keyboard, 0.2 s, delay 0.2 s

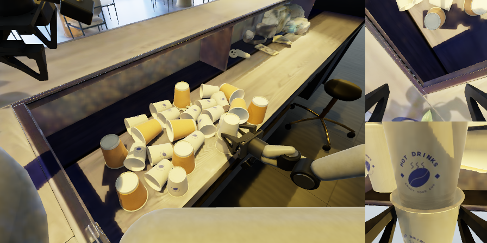R 168 479 419, -59 17 79, -80 -3 -60, 67. L -256 158 321, -10 98 19, 19 21 -96, 89. Base. Camera 574, 0 71 70, 100 0 0

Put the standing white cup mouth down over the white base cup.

R> f7 x2
